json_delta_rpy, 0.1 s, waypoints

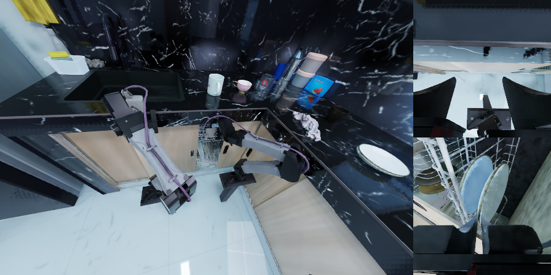R 281 -187 -197, 86 -7 -50, 51 1 86, 6. L 193 280 -69, 83 2 -56, 2 -100 1, 87. Camera -260 122 335, 65 -23 -72, -22 -97 11

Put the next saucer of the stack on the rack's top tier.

{"right": {"position": {"x": -1.1, "y": 4.3, "z": 0.0}, "rotation": {"roll": 1.6, "pitch": 7.3, "yaw": 5.5}, "grip": 0.00}, "left": {"position": {"x": 0.1, "y": 0.1, "z": 0.3}, "rotation": {"roll": 0.1, "pitch": -0.1, "yaw": 0.0}}}
